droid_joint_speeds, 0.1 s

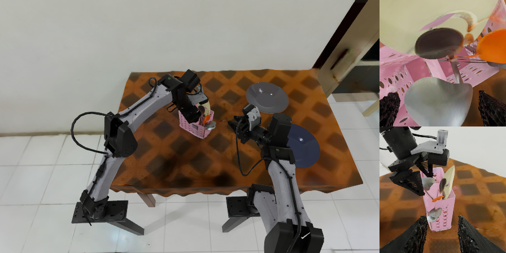R joints -11 44 31 -11 -49 -18, 273 -232 237, 73 62 -27, 65 -76 -1, 34. L joints -44 137 137 -71 5 15, 379 -72 148, 18 -30 -94, -87 -49 -1, 81. Camera -167 -47 870, 55 -2 -83, -3 -100 0

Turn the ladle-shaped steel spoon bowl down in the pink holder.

[0.00, 0.00, 0.00, 0.00, 0.00, 0.00, 0.65, 0.00, 0.00, 0.00, 0.00, 0.00, 0.00, 0.15]
